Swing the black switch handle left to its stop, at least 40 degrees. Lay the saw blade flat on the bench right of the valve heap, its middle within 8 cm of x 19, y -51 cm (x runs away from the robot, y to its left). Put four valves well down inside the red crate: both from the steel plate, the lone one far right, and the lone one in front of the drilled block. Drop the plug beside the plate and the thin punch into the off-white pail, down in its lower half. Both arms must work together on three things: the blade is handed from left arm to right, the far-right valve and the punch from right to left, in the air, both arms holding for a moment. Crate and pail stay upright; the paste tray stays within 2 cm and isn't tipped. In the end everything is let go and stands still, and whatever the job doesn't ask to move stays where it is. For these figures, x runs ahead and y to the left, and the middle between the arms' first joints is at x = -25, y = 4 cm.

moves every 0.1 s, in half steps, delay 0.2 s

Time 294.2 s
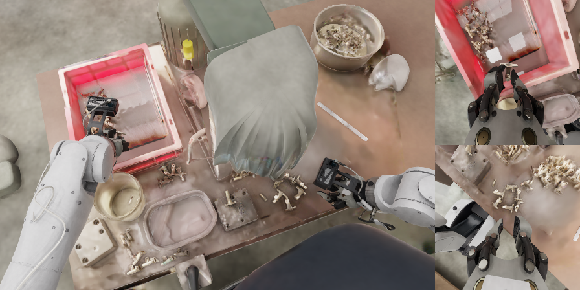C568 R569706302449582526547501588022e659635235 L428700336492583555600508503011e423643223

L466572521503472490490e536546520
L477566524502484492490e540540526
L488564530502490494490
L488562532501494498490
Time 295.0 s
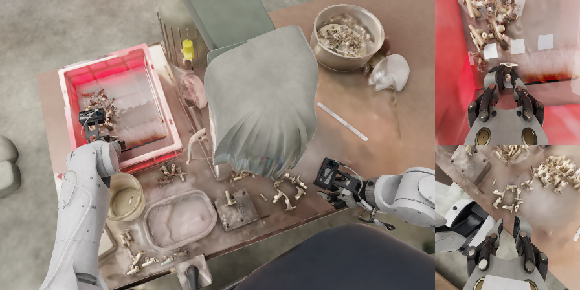C568 R569706302449582526547501588022e659635235 L418727345486583555597501524011e439653234

L499496504
L499496502
L499496502
hold
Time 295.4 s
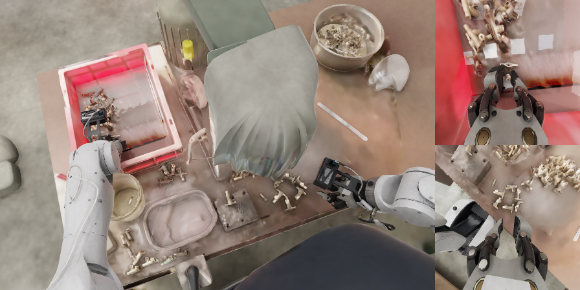C568 R569706302449582526547501588022e659635235 L418728346485583554597501525011e443652237

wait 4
L501498503502500501514
L500500500500500500513
L501502498500500500510
L497504497
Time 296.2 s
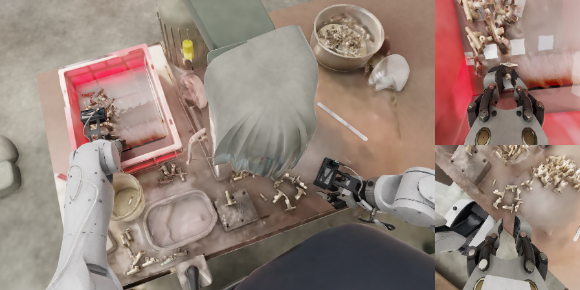C568 R569706302449582526547501588022e659635235 L418727346485582555597501524021e443652236

L497504497
L497504497
L497504497
L499502497
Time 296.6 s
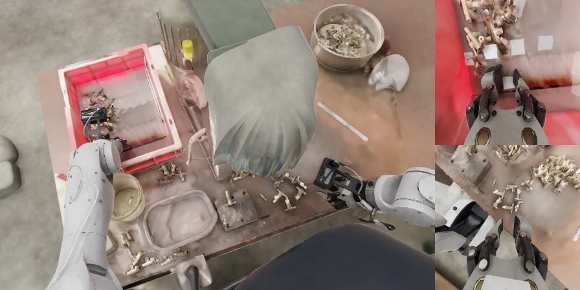C568 R569706302449582526547501588022e659635235 L418727346485582555597501525022e443652236

L499502497
L501482485
L505462477
L516440478
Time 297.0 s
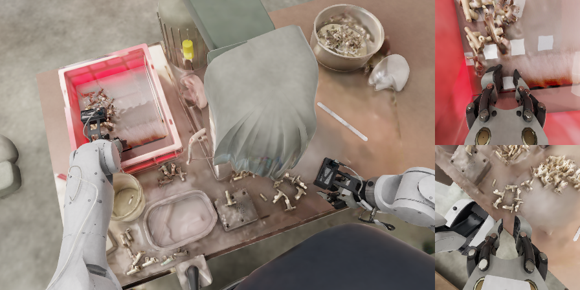C568 R569706302449582526547501588022e659635235 L418726345484583554597501526022e440652234

L523432480501506498500
L528428486499514497509
L531422495499518497509
L541418505499528497519
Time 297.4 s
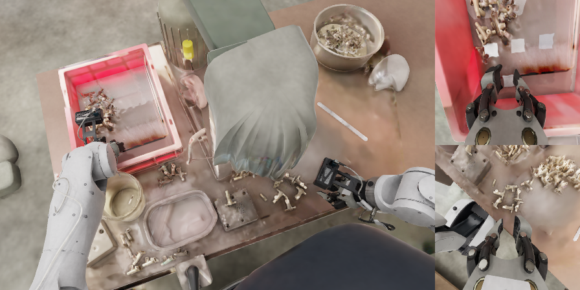C568 R569706302449582526547501588022e659635235 L420715339487584553597501522026e431650227

L549416512497536497515
L554430496499536497515
L559446481501538498509e483496482
L573468450502544501509e472512457
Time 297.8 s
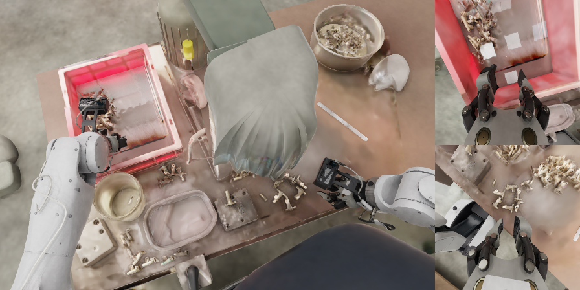C568 R569706302449582526547501588022e659635235 L428703339499585552600499503045e427645226

L584478430504548499505
L587492413504550501500
L586496408506546502500
L590502405506546502500
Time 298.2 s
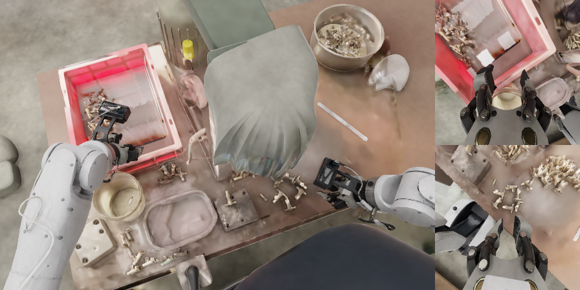C568 R569706302449582526547501588022e659635235 L445697326518585550594500467054e420646216

L588508402506546502500
L590514405506546502500e489524448
L592518410506546502500e497528457
L600524419504546501500
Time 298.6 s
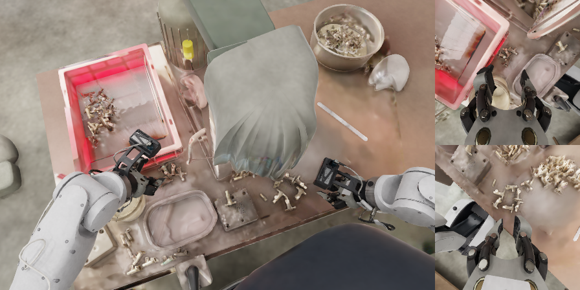C568 R569706302449582526547501588022e659635235 L462698306532583545578504438054e415648204

L602530426504546501500
L605544442504542501500
L605554456504538501500
L603552473502536501500
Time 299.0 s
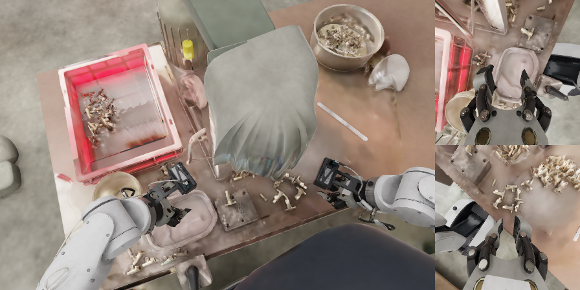C568 R569706302449582526547501588022e659635235 L482705292543583536555508417054e417654201

L595548485502532501500e540546538
L574534520502522501500e545540548
L559520546501514498500
L535506555500506500500
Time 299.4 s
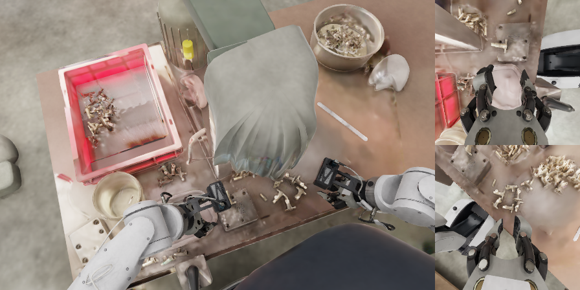C568 R569706302449582526547501588022e659635235 L500716290549583527536509407054e423660207

L521498553
L511494531
L507494511
L506494502
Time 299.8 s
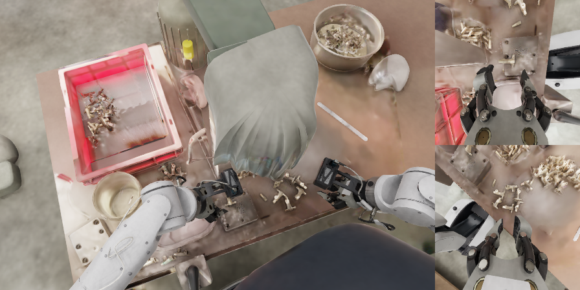C568 R569706302449582526547501588022e659635235 L504717299550583526534509406054e429662216

L506494502
L506494502
L504496499
L503496499
hold
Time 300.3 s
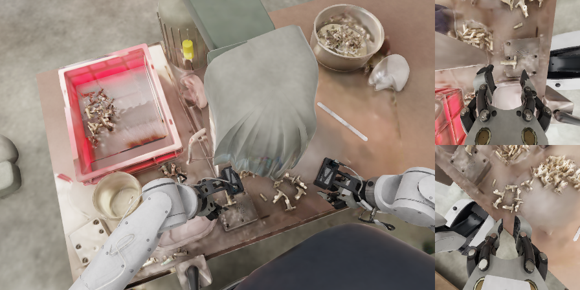C568 R569706302449582526547501588022e659635235 L505717299550583526533509406054e429662217

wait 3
L507510504
L515520507
L521526507500502500500
L519528506
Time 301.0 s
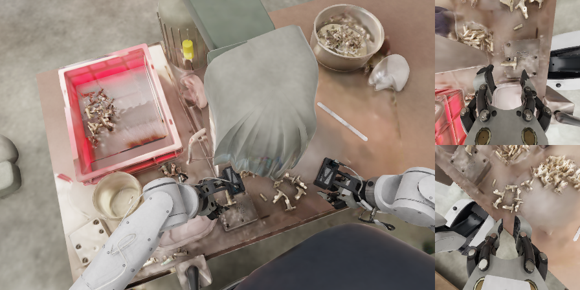C568 R569706302449582526547501588022e659635235 L506718300550583526533510406054e430663217

L515526505
L511526504
L510524503
L508524502
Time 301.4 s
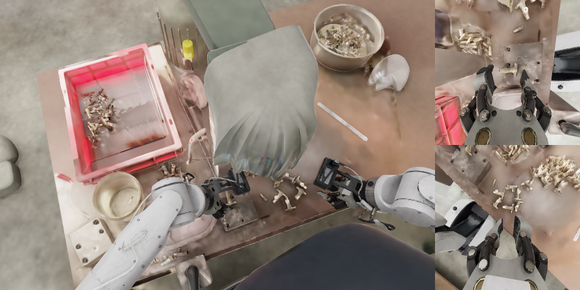C568 R569706302449582526547501588022e659635235 L509722301550583526532510406055e433665219

L504516499501500498460
L503508499500500500460
L498504499500500500460
L498504499498500499460
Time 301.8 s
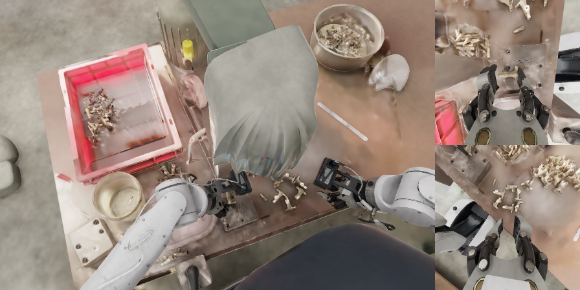C568 R569706302449582526547501588022e659635235 L510725302551582526532510406042e434666219

L498504499498500499460
L498504499
L498504499
L498504499
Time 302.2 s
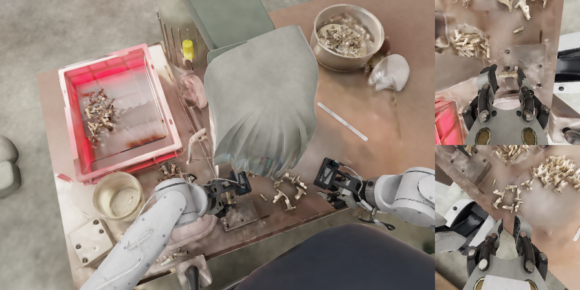C568 R569706302449582526547501588022e659635235 L510725302551582525532510406042e434665219

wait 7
L494480498
L489456496500498500490
L472438497505492497490
L454438493508486496490
L428442487510478495490
L415442483513472492490
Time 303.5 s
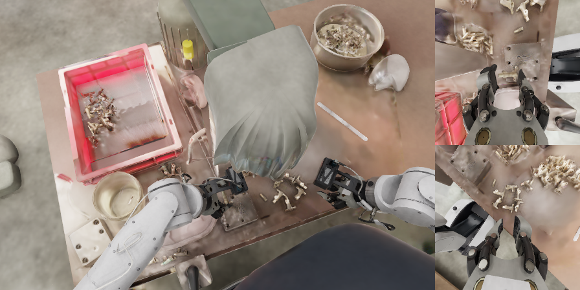C568 R569706302449582526547501588022e659635235 L504716300550582529537510408042e429663214

L414450493511470493490
R500502500 L418456505506472494490e474494443
R494510504497508497495 L419458529502470492490e489498469
R491520510493514496495 L415462548500464494490
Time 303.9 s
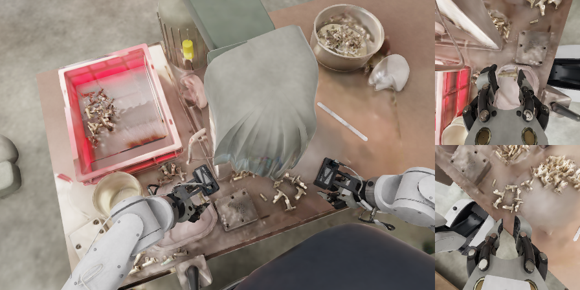C568 R569706302449582526547500588022e659635237 L487706299546577545556514418042e420660203

R478528510490518492495 L412464570496462494490
R475534513489524490500 L410466582493462496490
R466536508489524490500 L417466595493462496490
R464538507489526490500 L424470599491462495490
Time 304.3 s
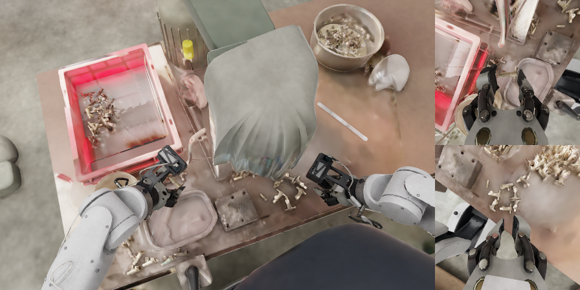C568 R567712305459586529561503579016e657635248 L468700312535577553576509436042e421658204

R460536502489526490500 L423476601489460496490e539492580
R459534497489528488500 L421480601489458496490e546488584
R460528487491528489500 L428490586491458495490
R463524479493528489500 L429496570493458496490
